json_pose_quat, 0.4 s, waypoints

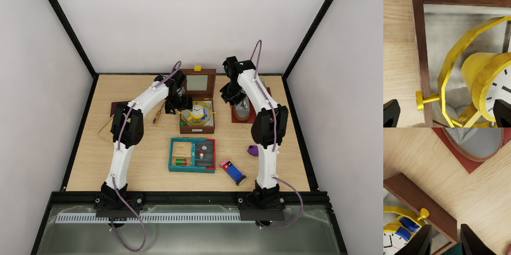R 422 -189 163, 10 1 -99, -71 -70 -8, 27. L 426 35 92, 9 -32 -94, 0 -95 32, 89. Camera -179 -1 961, 50 -1 -86, 0 -100 1
{"right": {"position": [0.422, -0.189, 0.163], "rotation": [0.026, -0.921, 0.385, -0.045], "gripper": 0.027}, "left": {"position": [0.426, 0.035, 0.092], "rotation": [0.160, 0.986, 0.007, 0.042], "gripper": 0.089}}

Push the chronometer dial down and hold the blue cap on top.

{"right": {"position": [0.422, -0.189, 0.162], "rotation": [0.023, -0.921, 0.385, -0.046], "gripper": 0.026}, "left": {"position": [0.425, 0.040, 0.073], "rotation": [0.160, 0.986, 0.003, 0.044]}}
